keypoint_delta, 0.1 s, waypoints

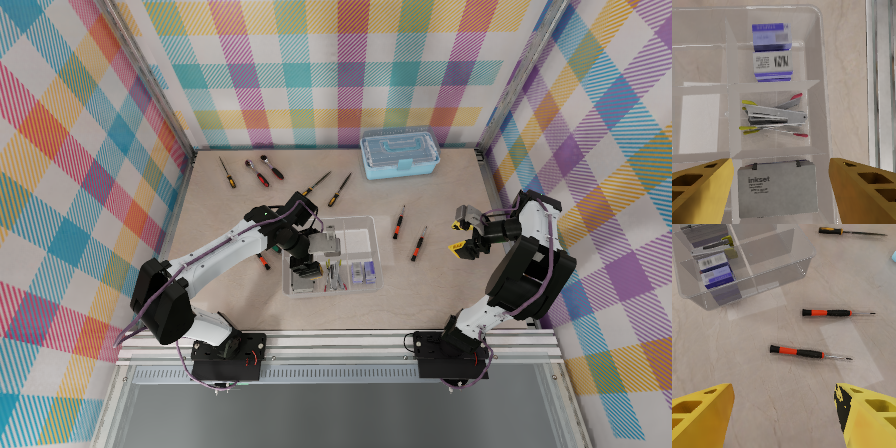R 327 788 423, -71 67 22, 31 1 95, 65. L -50 796 358, 48 88 -2, 3 -4 -100, 62. Camera 950, 0 86 51, 100 1 0

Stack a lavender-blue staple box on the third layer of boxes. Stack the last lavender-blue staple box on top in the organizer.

R500499500499502496502501504 L327505500556451487571445496
